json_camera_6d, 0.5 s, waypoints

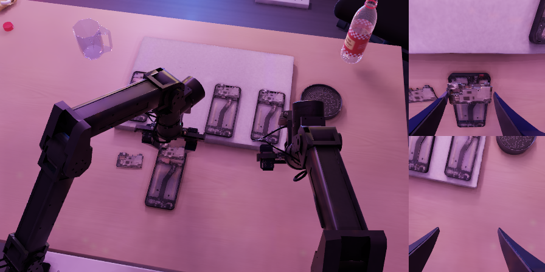R 199 56 1075, -1 15 99, 100 0 1, 86. L -84 35 1193, 1 54 84, 98 15 -10, 65. Camera 1066, 0 -54 -84
{"right": {"position": [0.199, 0.056, 1.075], "rotation": [-0.001, -0.988, 0.151, 1.000, 0.001, 0.013], "gripper": 0.086}, "left": {"position": [-0.084, 0.035, 1.193], "rotation": [0.183, -0.827, 0.531, 0.983, 0.152, -0.103], "gripper": 0.065}}

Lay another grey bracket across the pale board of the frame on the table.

{"right": {"position": [0.199, 0.057, 1.075], "rotation": [-0.001, -0.989, 0.151, 1.000, 0.001, 0.012], "gripper": 0.088}, "left": {"position": [-0.084, 0.040, 1.203], "rotation": [0.189, -0.827, 0.529, 0.982, 0.159, -0.103], "gripper": 0.055}}
